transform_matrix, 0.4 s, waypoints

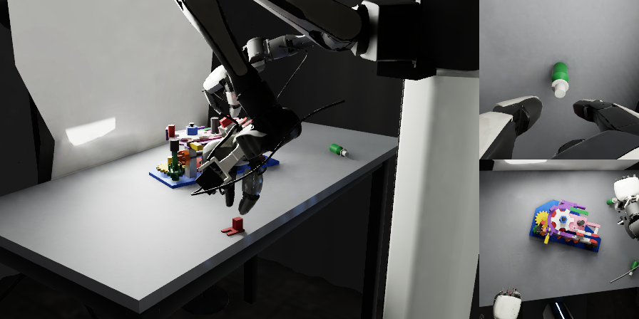R 620 -175 102, 0 -19 -98, 100 1 -1, 32, tips -12 -101 80, -12 -43 86, -23 -74 14, -41 -74 7, -58 -73 -5. L 175 274 56, -3 -16 -99, 98 -20 0, 27, tips 12 -98 78, 13 -46 77, 18 -72 14, 35 -73 4, 53 -71 -3. Camera -527 1046 492, 64 -71 -31, -74 -67 0
right matrix: -0.013 1.000 -0.005 0.620 0.983 0.012 -0.186 -0.175 -0.186 -0.007 -0.983 0.102; gripper: 0.032; thumb: -0.012 -0.101 0.080; index: -0.012 -0.043 0.086; middle: -0.023 -0.074 0.014; ring: -0.041 -0.074 0.007; little: -0.058 -0.073 -0.005
left matrix: 0.195 0.980 -0.032 0.175 0.966 -0.198 -0.164 0.274 -0.168 0.001 -0.986 0.056; gripper: 0.027; thumb: 0.012 -0.098 0.078; index: 0.013 -0.046 0.077; middle: 0.018 -0.072 0.014; ring: 0.035 -0.073 0.004; little: 0.053 -0.071 -0.003

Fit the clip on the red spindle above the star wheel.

right matrix: -0.016 1.000 -0.004 0.620 0.983 0.015 -0.186 -0.175 -0.186 -0.007 -0.983 0.101; gripper: 0.038; thumb: -0.012 -0.100 0.080
left matrix: 0.198 0.980 -0.030 0.175 0.965 -0.200 -0.170 0.268 -0.173 0.005 -0.985 0.018; gripper: 0.033; thumb: 0.012 -0.097 0.078
